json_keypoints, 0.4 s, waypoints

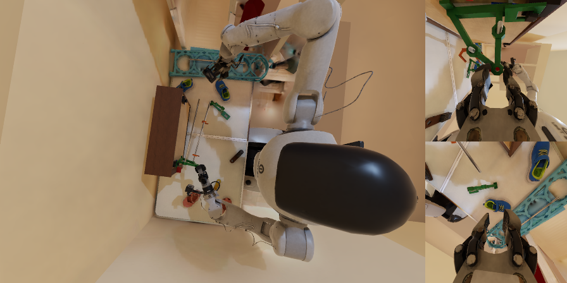R 339 -449 275, 21 31 -93, 70 -71 -8, 29. L 386 59 243, 49 -87 -3, 8 1 100, 25. Camera 323 -55 1189, 1 -4 -100, -99 -12 0
{"right": {"points": [314.1, -486.3, 386.1, 321.7, -431.8, 276.7, 356.0, -466.7, 272.7]}, "left": {"points": [328.0, 163.9, 247.0, 388.2, 59.4, 265.8, 384.6, 58.9, 220.9]}}

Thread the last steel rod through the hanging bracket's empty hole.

{"right": {"points": [325.1, -533.3, 393.7, 324.1, -480.0, 283.3, 353.3, -519.7, 275.2]}, "left": {"points": [328.0, 163.8, 246.9, 387.7, 59.3, 259.2, 385.2, 58.9, 227.5]}}
